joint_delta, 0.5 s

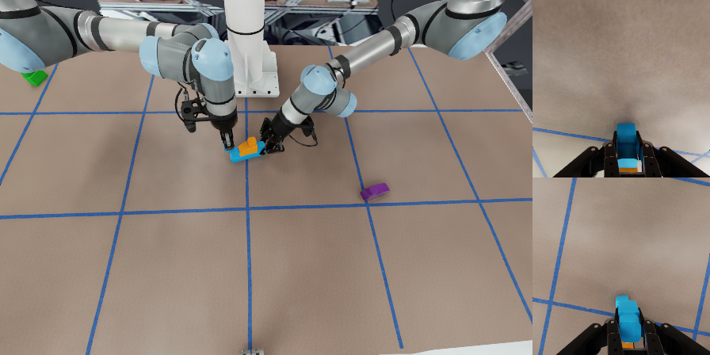R joints 28 -47 95 -97 109 148, 407 -65 94, -1 -1 -100, -98 -18 1, 31. L joints -24 -120 -86 -140 -105 -188, 386 46 24, 12 -49 -86, 97 25 0, 32. Camera 805 4 703, -41 7 -91, 6 100 5

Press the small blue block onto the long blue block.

R497520475510500472483 L500501500503499500483
